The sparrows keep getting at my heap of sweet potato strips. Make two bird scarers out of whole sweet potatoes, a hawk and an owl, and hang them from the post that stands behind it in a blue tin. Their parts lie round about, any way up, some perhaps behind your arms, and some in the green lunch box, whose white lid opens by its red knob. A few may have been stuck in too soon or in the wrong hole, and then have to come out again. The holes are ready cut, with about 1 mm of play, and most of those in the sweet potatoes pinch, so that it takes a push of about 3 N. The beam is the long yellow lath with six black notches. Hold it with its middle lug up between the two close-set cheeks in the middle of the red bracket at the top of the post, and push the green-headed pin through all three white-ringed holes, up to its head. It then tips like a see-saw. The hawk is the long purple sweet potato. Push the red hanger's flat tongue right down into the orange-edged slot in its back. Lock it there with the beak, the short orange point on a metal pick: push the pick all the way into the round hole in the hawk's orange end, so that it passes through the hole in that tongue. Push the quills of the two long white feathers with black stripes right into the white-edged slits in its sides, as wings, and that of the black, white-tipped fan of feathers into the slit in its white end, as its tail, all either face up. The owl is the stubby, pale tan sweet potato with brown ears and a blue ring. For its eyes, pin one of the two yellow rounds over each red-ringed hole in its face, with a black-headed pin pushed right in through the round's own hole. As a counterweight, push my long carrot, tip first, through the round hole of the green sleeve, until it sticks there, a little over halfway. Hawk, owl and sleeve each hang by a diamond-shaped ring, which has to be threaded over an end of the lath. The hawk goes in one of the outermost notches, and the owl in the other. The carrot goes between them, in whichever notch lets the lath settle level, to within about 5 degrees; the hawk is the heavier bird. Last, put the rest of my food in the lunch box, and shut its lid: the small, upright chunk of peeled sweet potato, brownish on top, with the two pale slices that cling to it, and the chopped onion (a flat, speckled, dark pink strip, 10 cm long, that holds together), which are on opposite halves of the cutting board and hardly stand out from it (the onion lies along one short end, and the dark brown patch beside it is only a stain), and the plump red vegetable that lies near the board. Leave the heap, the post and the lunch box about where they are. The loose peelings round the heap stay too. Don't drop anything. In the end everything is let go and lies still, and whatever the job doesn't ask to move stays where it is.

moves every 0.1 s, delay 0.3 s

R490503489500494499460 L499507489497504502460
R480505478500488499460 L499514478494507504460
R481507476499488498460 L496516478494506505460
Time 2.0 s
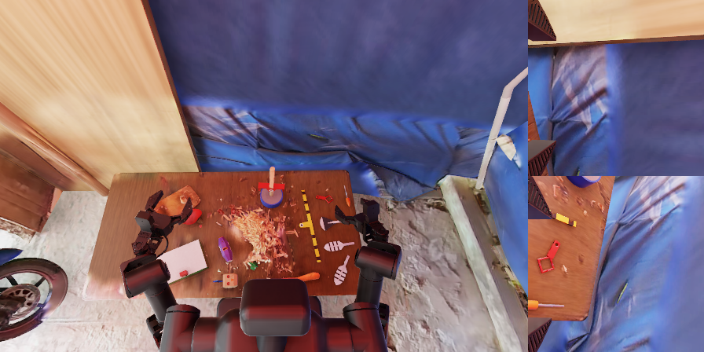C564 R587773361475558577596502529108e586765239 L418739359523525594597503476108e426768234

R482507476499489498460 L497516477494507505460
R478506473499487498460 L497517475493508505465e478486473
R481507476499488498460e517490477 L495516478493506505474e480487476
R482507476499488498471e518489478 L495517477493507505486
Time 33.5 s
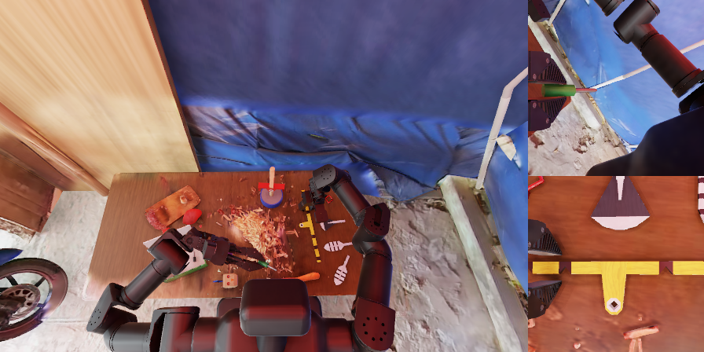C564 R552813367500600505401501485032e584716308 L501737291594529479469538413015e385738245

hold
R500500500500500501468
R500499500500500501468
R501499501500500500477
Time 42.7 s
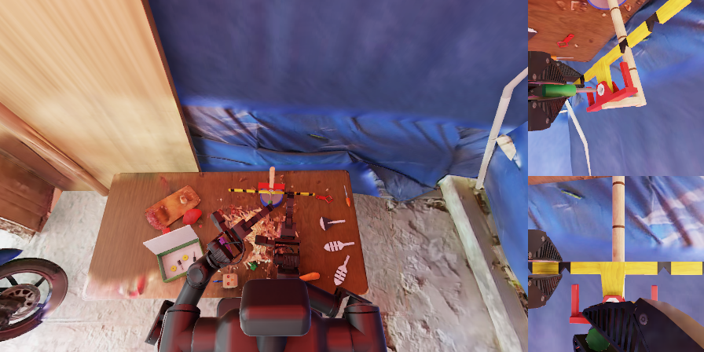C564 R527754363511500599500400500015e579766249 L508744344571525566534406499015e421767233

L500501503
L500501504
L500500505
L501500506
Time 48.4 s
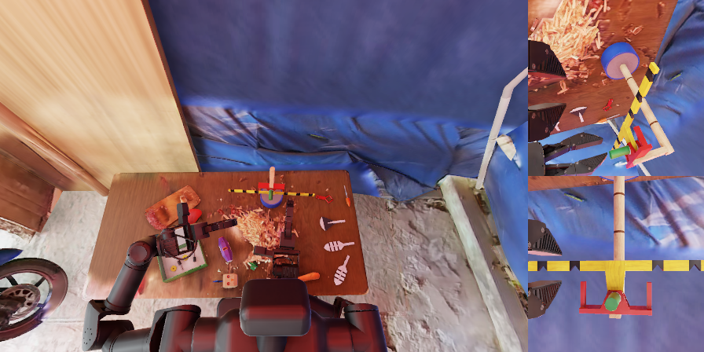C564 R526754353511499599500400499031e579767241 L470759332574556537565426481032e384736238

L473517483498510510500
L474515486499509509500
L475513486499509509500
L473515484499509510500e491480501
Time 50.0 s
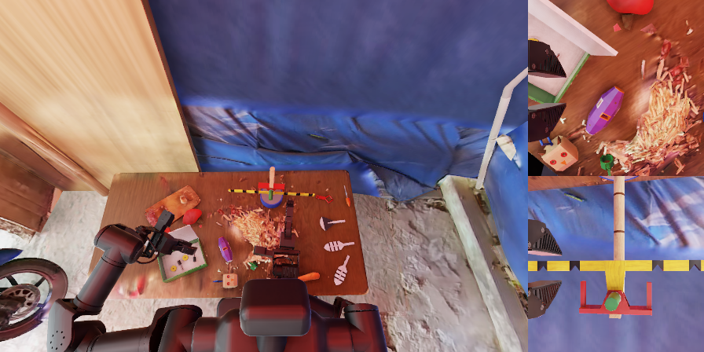C564 R526754353511499599500400499031e579767241 L425783311543590504576466445032e374714237

L478516480497509508500
L480516480497509508500
L477517481498509509500
L480516481498508508500
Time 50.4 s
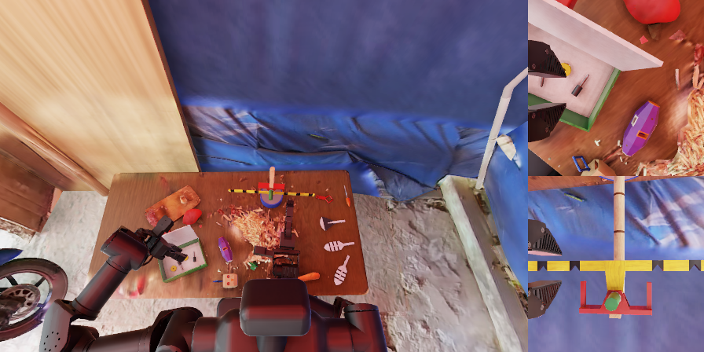C564 R526754353511499599500400499031e579767241 L414789305529596498573476436032e373709234

L489510486498505504500
L492508488498504503500
L490508490499504504500
L491509489498504504500
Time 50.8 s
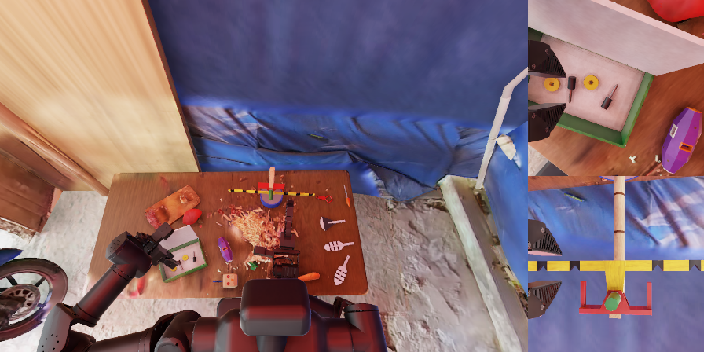C564 R526754353511499599500400499031e579767241 L404795300518598494567484428032e373708231

L493507490498504503500
L494506492499503502500
L495505493499502501500
L496505493499502501500
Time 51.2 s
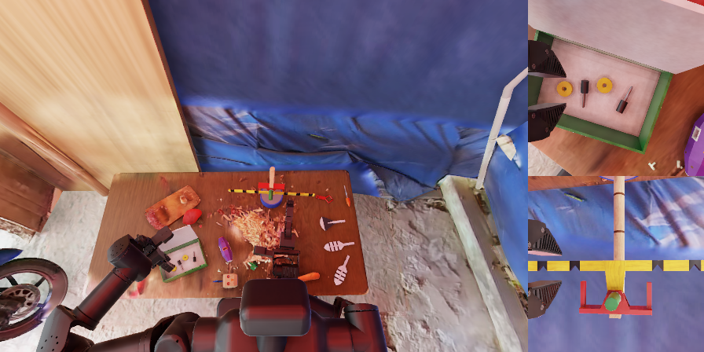C564 R526754353511499599500400499031e579767241 L400797298511599493564487424032e373708229

L495504494499502502500
L496504493499502502500
L497504494
L500503495
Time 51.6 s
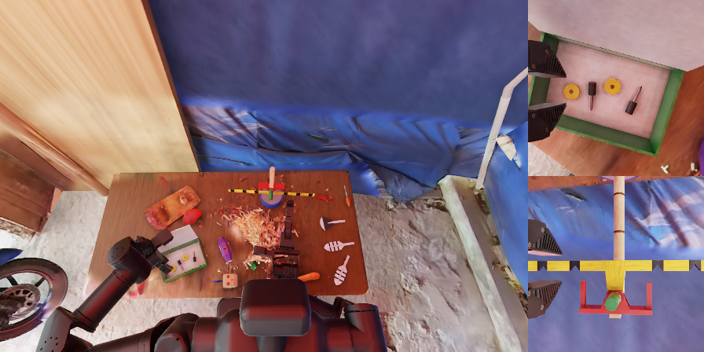C564 R526754353511499599500400499031e579767241 L397799296508599493562489422032e373707228

L500502496
L501502497
L501502497
L501501497
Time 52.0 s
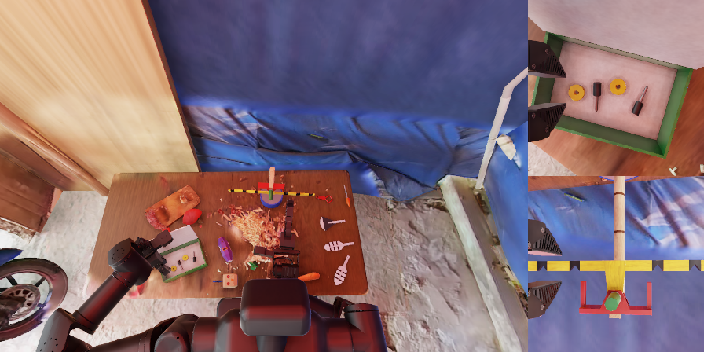C564 R526754353511499599500400499031e579767241 L396799295507599492561490421032e374707227

L501501497
L501501497
L501502497
L501502497
L501501498
L501501498
L501501498
L501501498
L501501498
L501501498
L501501498
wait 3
L501503500
L502506501
L502505502
L501504503
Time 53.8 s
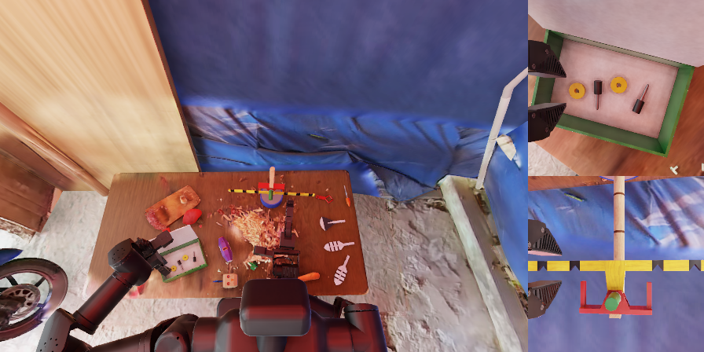C564 R526754353511499599500400499031e579767241 L396800295507599492561489421032e374707227

L502505503
L502505503
L501505503500500501500
L501505504
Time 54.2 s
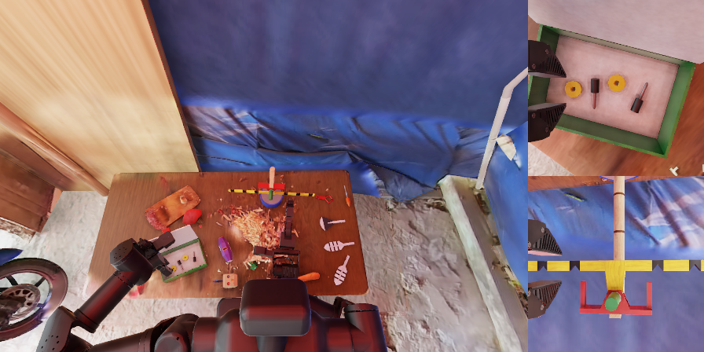C564 R526754353511499599500400499031e579767241 L397802295507599492561489421032e373707229

L502504503
L501505503
L501506503
L501504503
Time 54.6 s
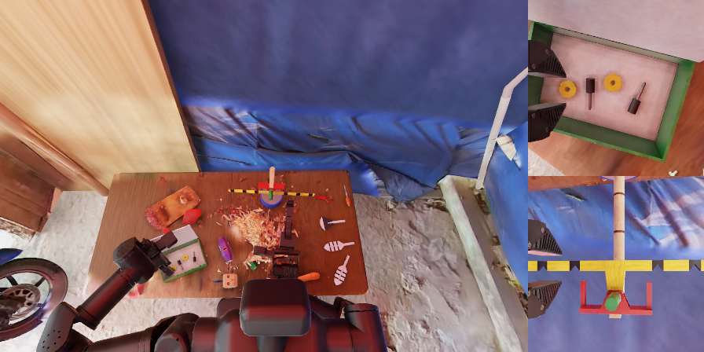C564 R526754353511499599500400499031e579767241 L398805295507599491561489422032e373707231

L501504503
L501506503
L501505502
L500505501
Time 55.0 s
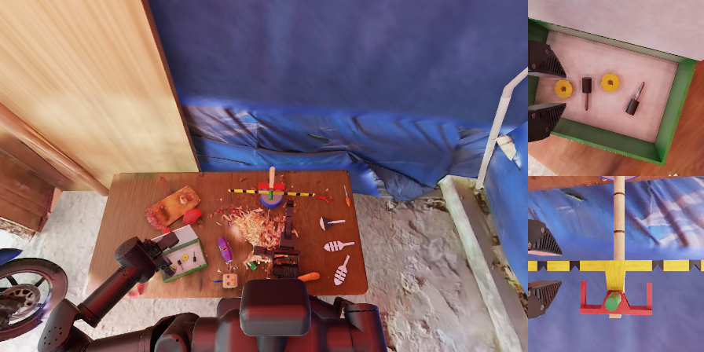C564 R526754353511499599500400499031e579767241 L399807295506599491561489422032e373707232

L500505502
L500505502
L500503502
L500502502
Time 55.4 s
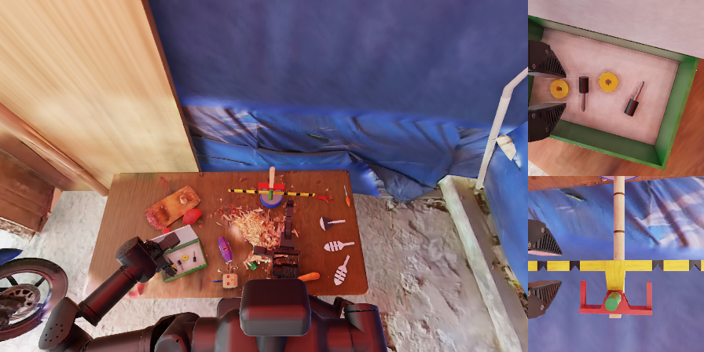C564 R526754353511499599500400499031e579767241 L399809295506599491561489422032e373707234

L500502503
L500502502
L499502502
L500502501
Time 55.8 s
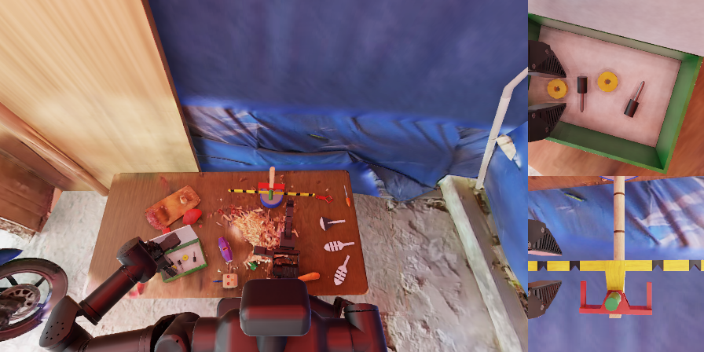C564 R526754353511499599500400499031e579767241 L400811295506599491561489422032e373707234

L500502501
L500500500
L500500500
hold
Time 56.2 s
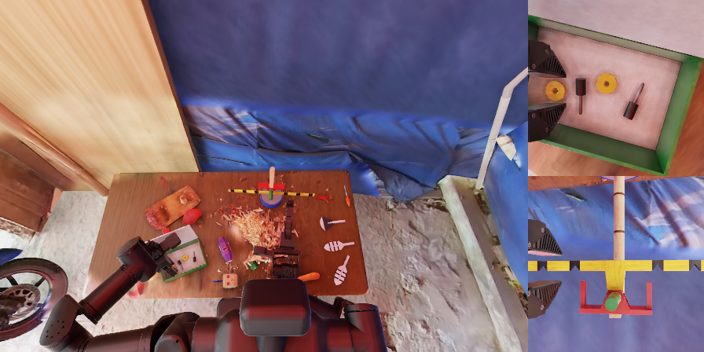C564 R526754353511499599500400499031e579767241 L399812296506599492561490422032e373707235

hold
hold
L500500500500500500468
L500499500500500500468
L500499501500500500476
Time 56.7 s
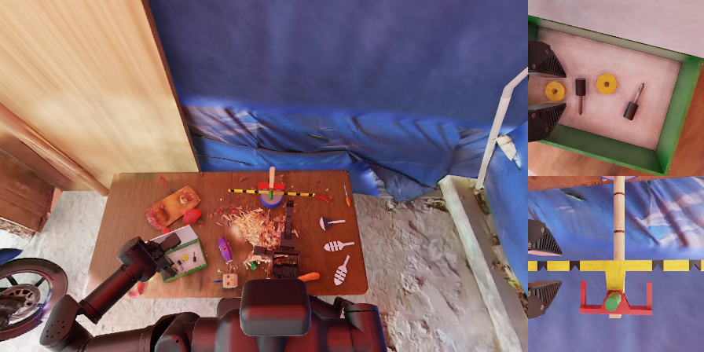C564 R526754353511499599500400499031e579767241 L399812296506599492561490422032e373707235

L500499501500500500476
L499499501501500500476
L499499502
hold
hold
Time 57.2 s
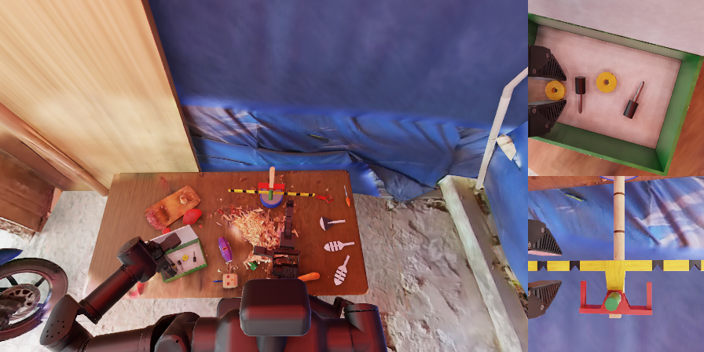C564 R526754353511499599500400499031e579767241 L400812295507599491561489422024e373707235

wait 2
L500478501
L501456501500501500490
L505458501501505500490
L508470500501510500490
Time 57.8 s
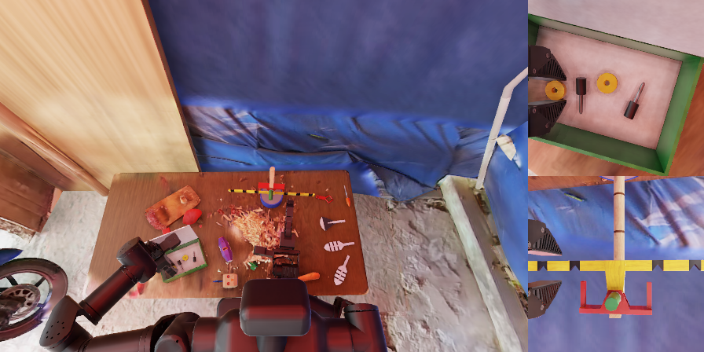C564 R526754353511499599500400499031e579767241 L399810295507599491561489422024e373707234

L512482496500513500490
L513488496501515500490
L515491495501517499490
L516492495500518499490
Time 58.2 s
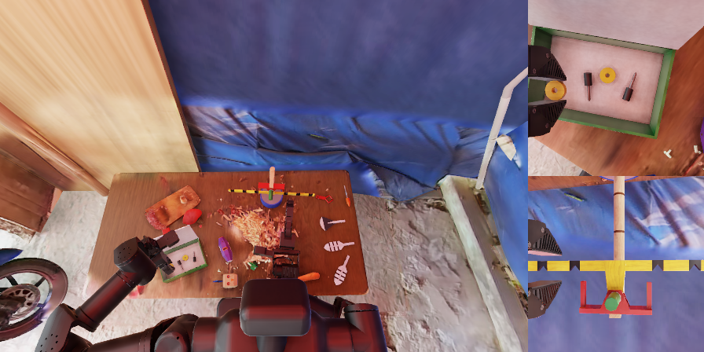C564 R526754353511499599500400499031e579767241 L402796295506599491553490416024e373706229

L516492495500519499490
L516492495501519499490
L516493495501519499490
L516494495500519500490
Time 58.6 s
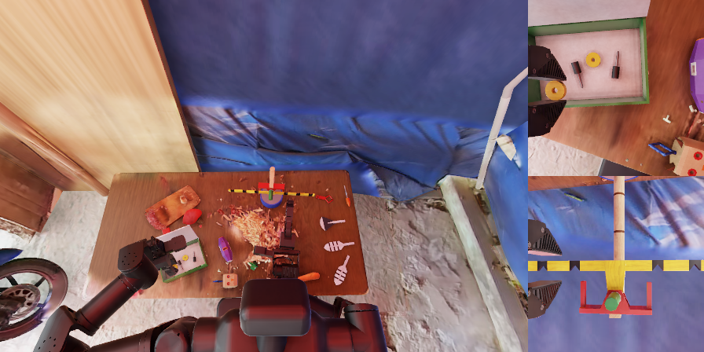C564 R526754353511499599500400499031e579767241 L408792294504600491530490405024e373705228

L515494496500519500490
L516495496501519499490
L515496496501519499490
L515497495500519500490
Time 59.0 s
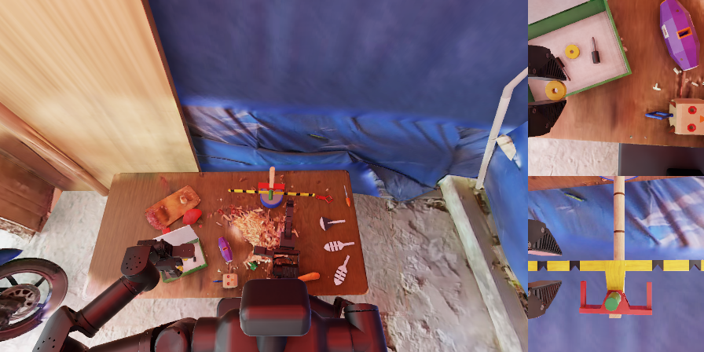C564 R526754353511499599500400499031e579767241 L414789292503600491503491400024e373704227

L515498496500519500490
L516498496501519500490
L516498496501519500490
L516498495500519499490
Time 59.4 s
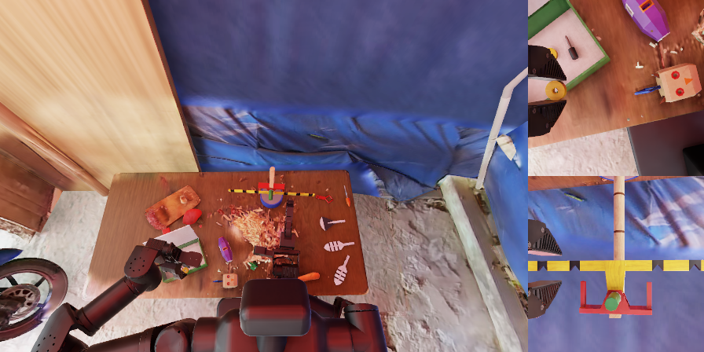C564 R526754353511499599500400499031e579767241 L421787290502600492475493403024e373704229

L516499496500519499490
L515499497501519500490
L515500496501519500490
L516500495500519500490
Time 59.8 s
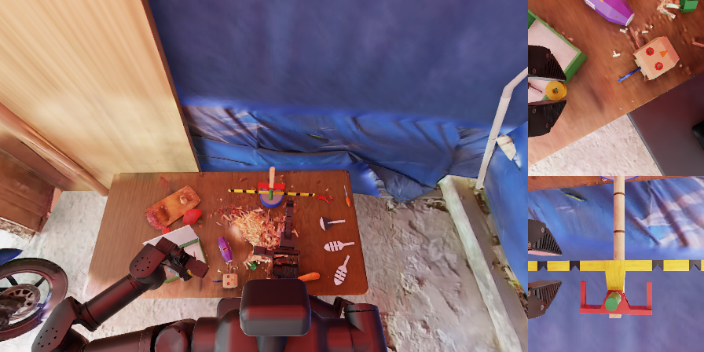C564 R526754353511499599500400499031e579767241 L427787289501600493450494414024e373703233

L516501495500520499490
L516501495501520499490
L515502496501519500490
L516501495500519500490
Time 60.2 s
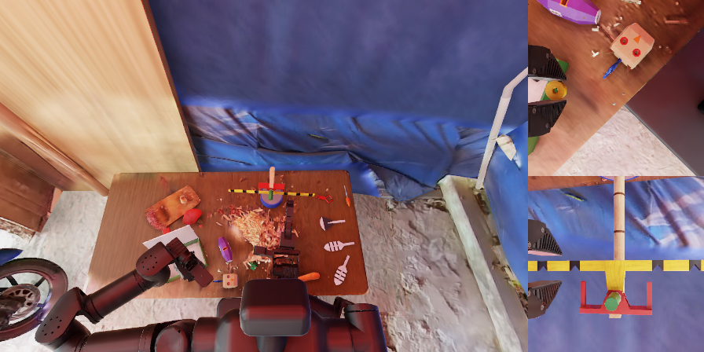C564 R526754353511499599500400499031e579767241 L434786287500600494428496431024e372703239

L516501495500519499490
L516502496501519499490
L515503497501519500490
L516503496500519500490
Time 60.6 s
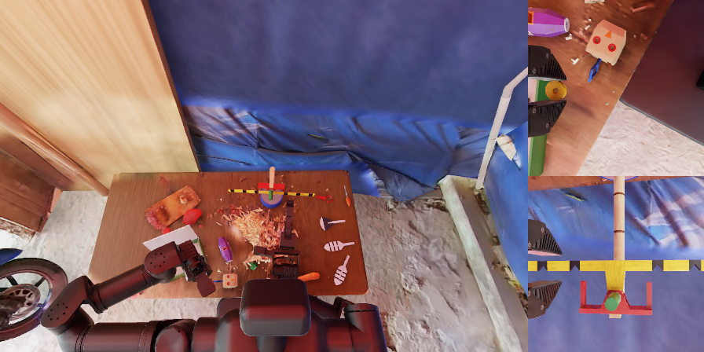C564 R526754353511499599500400499031e579767241 L440786285499600495412497453024e373702247

L516504496500519500490
L515505496501519500490
L515507496501519499490
L515507496500519499490
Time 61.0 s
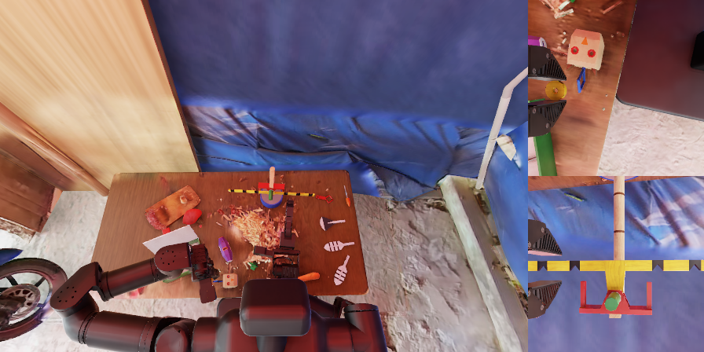C564 R526754353511499599500400499031e579767241 L447787284499600497402498479024e375702257

L515508496500519500490
L515508496501519500490
L515508495501519500490
L515508496500519500490e517496531
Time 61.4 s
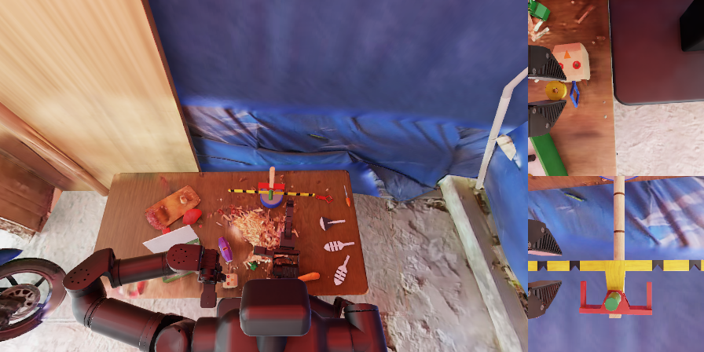C564 R526754353511499599500400499031e579767241 L453790282499600498400499507024e379701268

L513510497500516500490e517497528
L510510500501513500490
L505506499500508500490
L502507499500503500490
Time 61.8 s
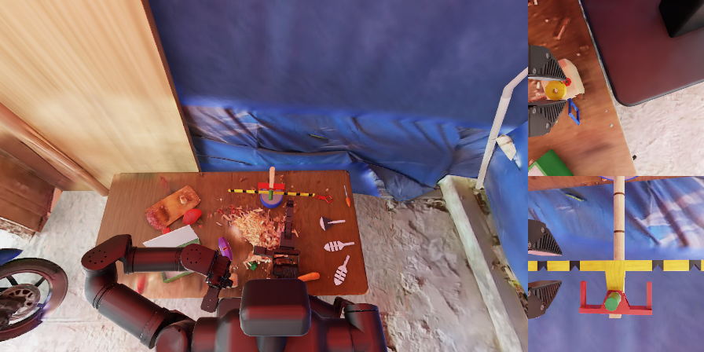C564 R526754353511499599500400499031e579767241 L460793280500600499406500533024e385701279

L500509500
L500510499500501500490
L500509499
L500508499
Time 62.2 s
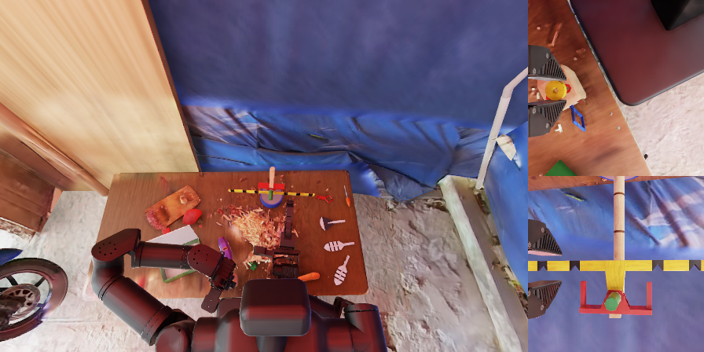C564 R526754353511499599500400499032e579767241 L462795280500600500409500542024e389701284

L500508500499501500490
L500507500
L500504500
L500502499
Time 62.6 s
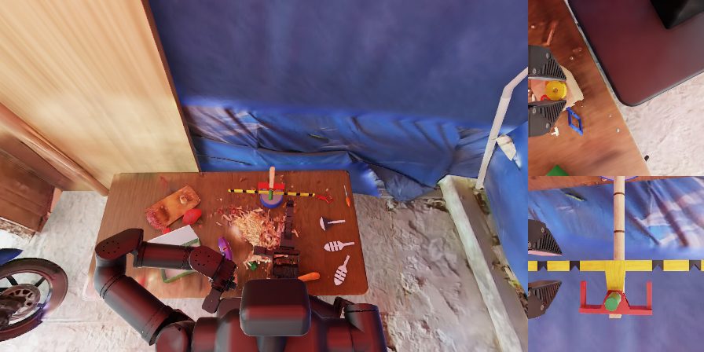C564 R526754353511499599500400499032e579767241 L463799280501600500410500544024e390702285

hold
hold
hold
hold
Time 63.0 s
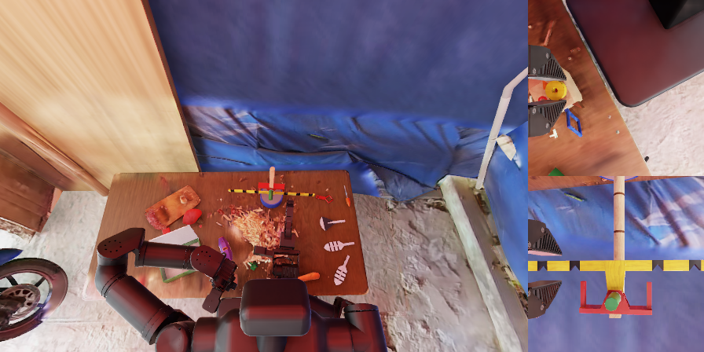C564 R526754353511499599500400499032e579767241 L463800280501600500410501544024e390703285

L499502500
L499503500
L499504499
L500504500
L500503500
L500503500
L500503500
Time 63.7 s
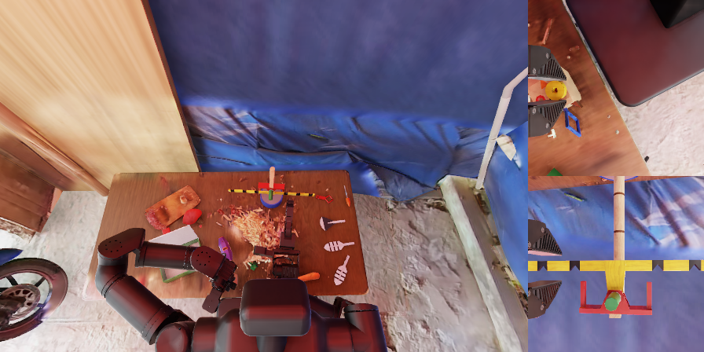C564 R526754353511499599500400499032e579767241 L462801279500600500410500544024e390703285

L500500500
hold
L500499500
L500498500
L500497500
L499498501
L499498501
